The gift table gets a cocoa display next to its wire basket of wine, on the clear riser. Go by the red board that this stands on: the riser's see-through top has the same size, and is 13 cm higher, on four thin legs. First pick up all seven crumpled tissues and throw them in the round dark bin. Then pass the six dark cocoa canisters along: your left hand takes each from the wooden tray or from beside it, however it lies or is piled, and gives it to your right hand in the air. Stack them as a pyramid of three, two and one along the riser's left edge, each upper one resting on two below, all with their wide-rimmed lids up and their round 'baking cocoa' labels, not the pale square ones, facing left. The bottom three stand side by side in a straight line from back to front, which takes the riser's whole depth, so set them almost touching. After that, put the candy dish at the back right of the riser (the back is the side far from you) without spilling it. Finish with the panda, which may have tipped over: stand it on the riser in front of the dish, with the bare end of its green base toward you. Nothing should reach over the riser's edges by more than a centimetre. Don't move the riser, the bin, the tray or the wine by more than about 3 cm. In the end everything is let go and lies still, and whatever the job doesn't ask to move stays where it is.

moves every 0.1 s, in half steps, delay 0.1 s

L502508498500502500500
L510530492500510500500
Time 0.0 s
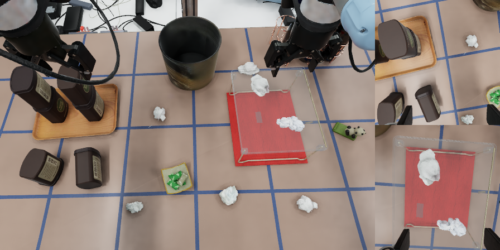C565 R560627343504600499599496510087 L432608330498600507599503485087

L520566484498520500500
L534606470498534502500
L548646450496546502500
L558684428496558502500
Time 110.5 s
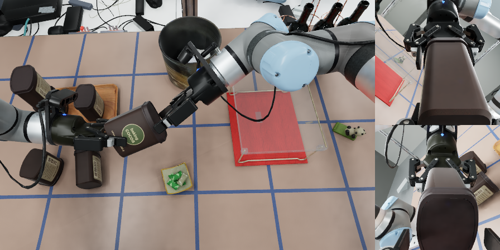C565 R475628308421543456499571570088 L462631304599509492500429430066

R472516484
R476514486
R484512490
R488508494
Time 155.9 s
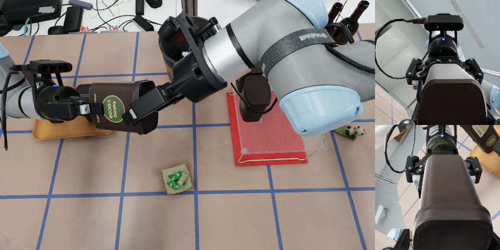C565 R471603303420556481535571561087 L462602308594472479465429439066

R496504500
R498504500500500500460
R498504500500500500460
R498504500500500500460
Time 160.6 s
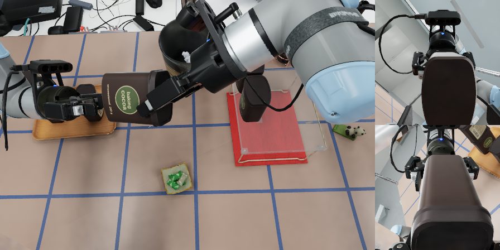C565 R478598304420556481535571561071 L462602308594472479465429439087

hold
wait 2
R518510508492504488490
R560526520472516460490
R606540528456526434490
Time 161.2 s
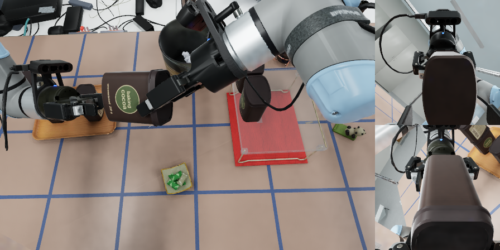C565 R479598305421558481538571560071 L462602308594472479465429439087

R620540526452528428490
R600530518462522442490
R568520510474514462490
R538510504486508478490
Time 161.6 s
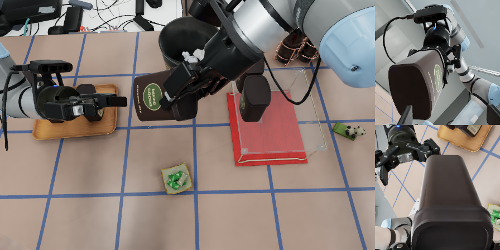C565 R492602308437574476562567542071 L462602308594472479465429439087

R520506502492504488490
R510504502496502494490
R504504502
R502504502
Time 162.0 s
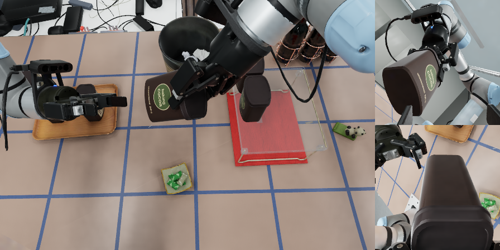C565 R494603308440576475565565539071 L462602308594472479465429439087

R500504500
hold
hold
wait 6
R510514502498502496490
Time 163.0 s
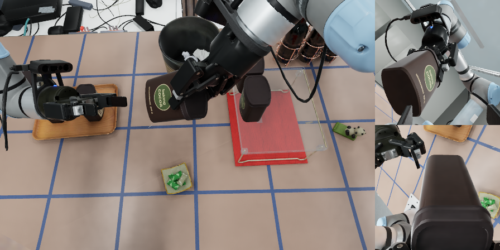C565 R494603308440576475566565539071 L462602308594472479465429439087

R538546504490506482490
R578590506478514460490
R626632506466522438490
R672664500456528416490
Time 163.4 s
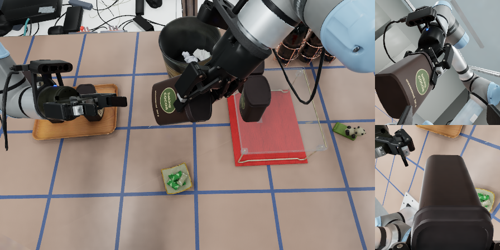C565 R498608308445579473571561535071 L462602308594472479465429439087

R706676494450532402490
R670636492462526422490
R678624488464524418490
R676606484468520422490
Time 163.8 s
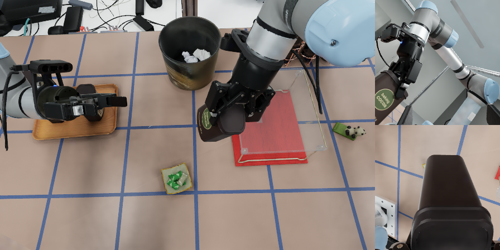C565 R521630308474589462593533514071 L462602308594472479465429439087

R670592484470518424490
R642570486476514438490
R598544490484508458490
R560524494490504474490
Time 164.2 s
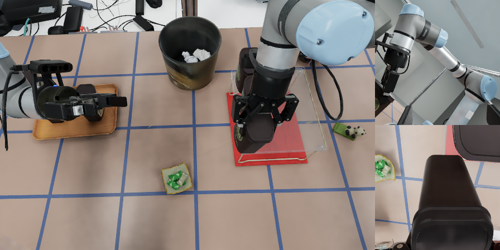C565 R540640306497588452600506505071 L462602308594472479465429439087

R532510496494502486490
R516504498498502494490
R508500498
R504500500
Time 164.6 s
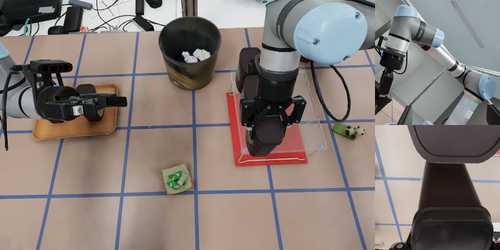C565 R544642306502587450600500504071 L462602308594472479465429439087

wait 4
L496500500504500500500
L488506498518504500500
L474514494538510502500
L456528492562518504500
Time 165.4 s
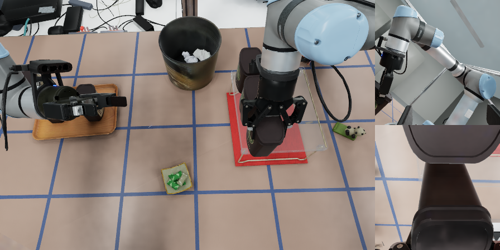C565 R544642306502587451600500504071 L461602308594473478465430437087

L436546494584526506500
L412568500604536508500
L386592514622546512500
L356614534634556518500
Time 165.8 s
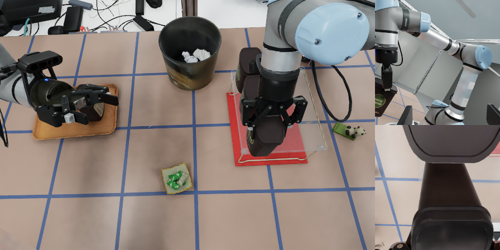C565 R544642306502587451600500504071 L453608307590488459458457420087

L326632562642566526500
L296640594646574534500
L334610586612558530500
L314604614608560536500
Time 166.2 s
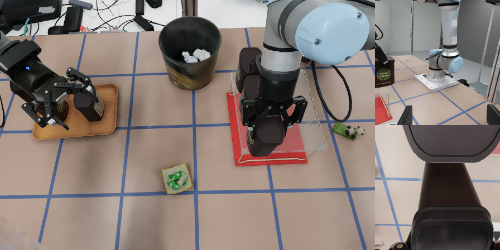C565 R544642306502587451600500504071 L433623314576528441438500422087

L294590642606562544500
L332566618582548536500
L308554644584552544500
L294534662582554550500
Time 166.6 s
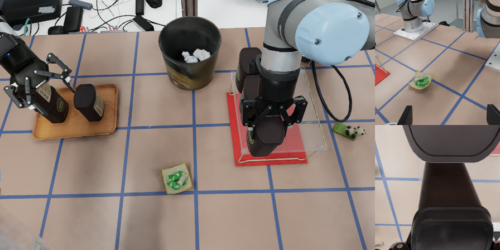C565 R544642306502587451600500504071 L414632326557558442422516439087

L334520634564542542500
L320502646564544548500
L322484648560540550500
L322470646558538550500
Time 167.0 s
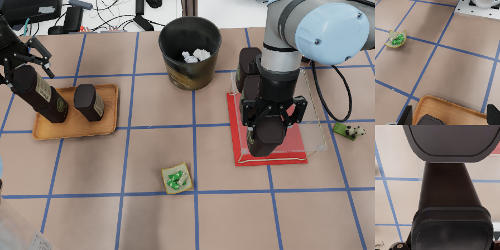C565 R544642306502587451600500504071 L390636346531585457408514463087

L340462632550534546500
L376464602538524538500
L418472568524516526500
L452482540514508516500
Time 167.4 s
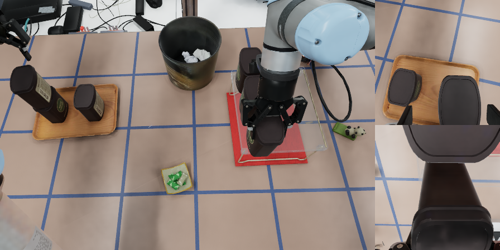C565 R544642306502587451600500504071 L372632360510596472403503477087

L474492522506504508500
L486496510
L492500506
L496500504
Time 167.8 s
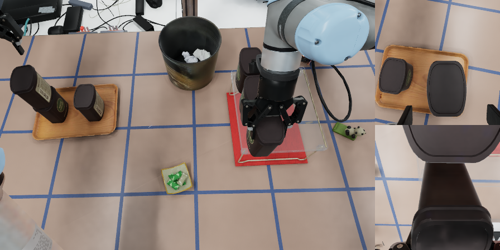C565 R544642306502587451600500504071 L369630363506596474402501479087

hold
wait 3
R500502504 L500512496
R500504508 L500524494
R500506510 L500536490
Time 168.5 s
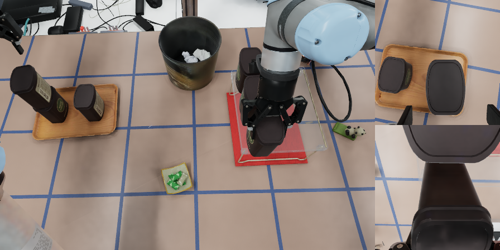C565 R544642306502587451600500504071 L369631363506596474402500479087

R500508514 L502540488
R500508514 L502540486
R500508516 L502542486
R500508516 L502540488
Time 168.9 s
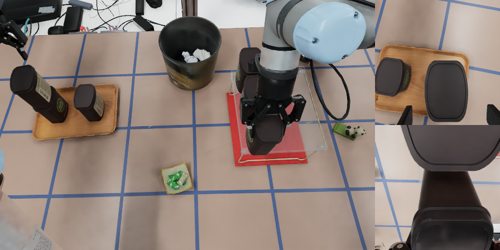C565 R544643307502587451600500504071 L369636362506596474402500479087

R500508514 L502542488
R500510512 L502542488
R500510510 L502542486
R500510510 L502542486
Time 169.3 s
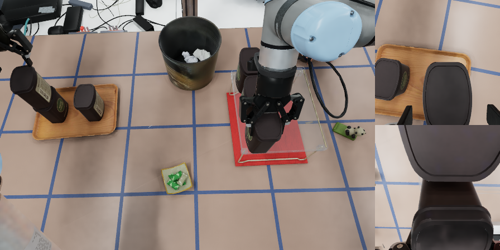C565 R544644309502587451600500504071 L369642360506596474402500479087

R500510510 L502544486
R502510508 L502542486
R502512506 L502542486
R502514504 L502542486
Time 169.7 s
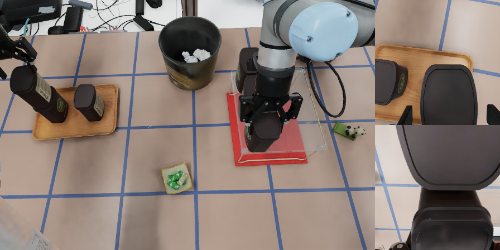C565 R544645310502587451600500504071 L369647359506596474402500479087

R502518504 L504542486
R502516500 L502532490
R502516500 L502526492
R502514500 L502520492
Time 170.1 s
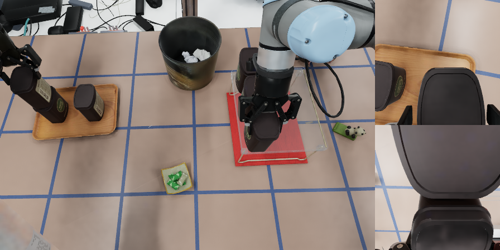C565 R544646311501587451600500504071 L370652357506596474402500479087

R502514500 L500514494
R500514500 L500508496
R500510498
R500508498
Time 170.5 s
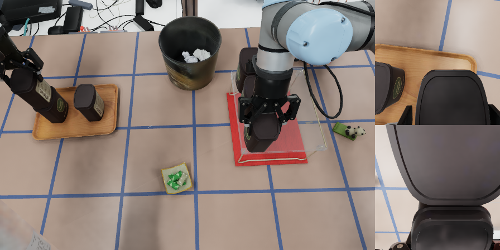C565 R544648311501587451600500504071 L370655357506596474402500479087

R502506498500498498517 L500498498502500500460
R502504498500498498517 L500498498502500500460
R502504498500498498517 L500498500502500500460
R500504498500500500517
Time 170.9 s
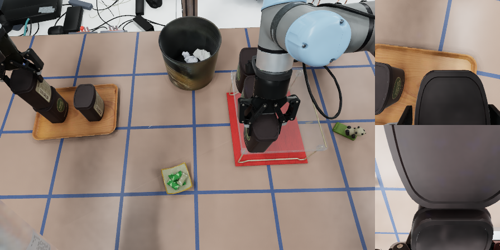C565 R544648311502587451600500504071 L370655357506596474402500479080

R500502498500500500515 L500498500502500500460
L500498500500500500460
R500492504 L500486500500500500460
R500480510 L502474500500500500460
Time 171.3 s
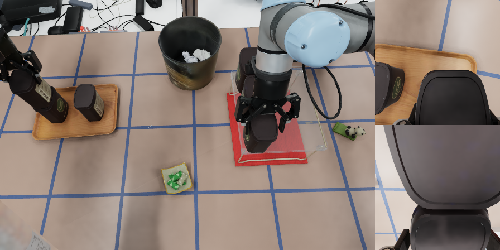C565 R544649311502587451600500504088 L370655357506597475402500479071

R500480510 L502474500
R500474514 L500468500
R500470518 L500462500
R500464520 L500458500
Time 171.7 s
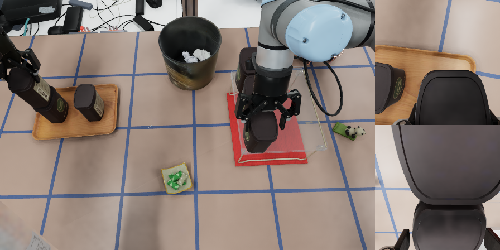C565 R544646312502587451600500504088 L370652357506596474402500479071

R500468518 L500460500
R500472516 L500470500
R500476514 L500478500
R500480512 L502486500
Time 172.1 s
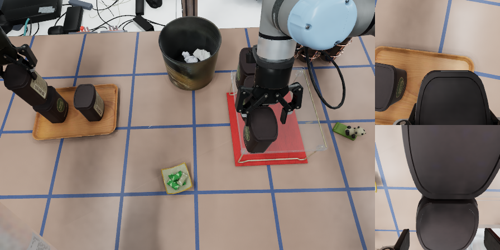C565 R544642315502587451600500504088 L370648357506596474402500479071

R500482510 L502490500
R500484508 L500494500
R500486508 L500494500
R502488506 L500494500
